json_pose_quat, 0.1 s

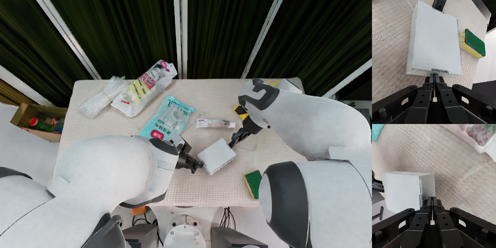R 451 -189 67, -39 44 -81, 42 -70 -58, 1. L 358 -45 58, -1 -72 -69, -68 -50 54, 1. Camera 194 11 884, 38 0 -92, 4 -100 1
{"right": {"position": [0.451, -0.189, 0.067], "rotation": [0.279, -0.912, -0.272, 0.130], "gripper": 0.001}, "left": {"position": [0.358, -0.045, 0.058], "rotation": [0.369, 0.854, -0.338, 0.138], "gripper": 0.001}}

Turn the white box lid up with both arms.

{"right": {"position": [0.443, -0.179, 0.084], "rotation": [0.315, -0.904, -0.213, 0.196], "gripper": 0.000}, "left": {"position": [0.372, -0.049, 0.081], "rotation": [0.445, 0.825, -0.322, 0.134], "gripper": 0.000}}
